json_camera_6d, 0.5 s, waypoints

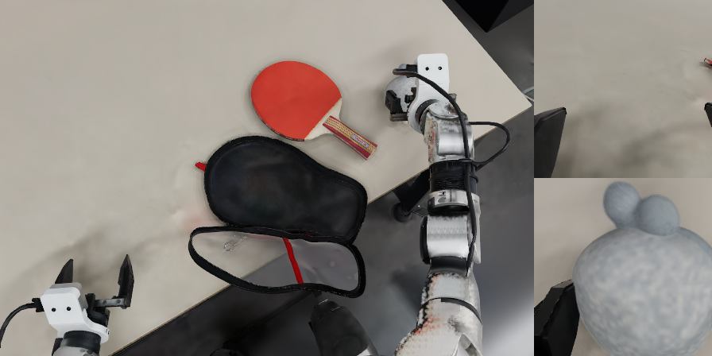R 247 -144 898, -6 -45 89, 100 -5 4, 66. L -250 127 762, -1 -79 62, 99 -8 -9, 82. Camera 844, 0 -34 -94
{"right": {"position": [0.247, -0.144, 0.898], "rotation": [-0.024, -0.894, -0.447, 0.998, -0.049, 0.043], "gripper": 0.066}, "left": {"position": [-0.250, 0.127, 0.762], "rotation": [-0.123, -0.611, -0.782, 0.992, -0.081, -0.093], "gripper": 0.082}}

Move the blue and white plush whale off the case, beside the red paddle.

{"right": {"position": [0.247, -0.144, 0.908], "rotation": [-0.041, -0.887, -0.459, 0.998, -0.062, 0.030], "gripper": 0.082}, "left": {"position": [-0.250, 0.127, 0.762], "rotation": [-0.123, -0.611, -0.782, 0.992, -0.081, -0.093], "gripper": 0.082}}
